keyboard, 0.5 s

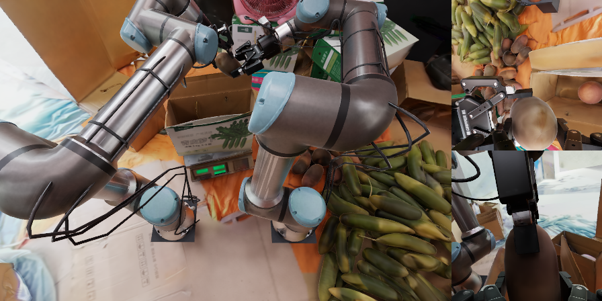R 5 582 628, -87 41 -28, -22 19 96, 65. L -20 543 627, 49 87 9, -85 50 -15, 57. Camera 1128, -2 88 47, 100 2 0

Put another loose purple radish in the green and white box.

R> d80 r60 w25 z23 L> r56 x40
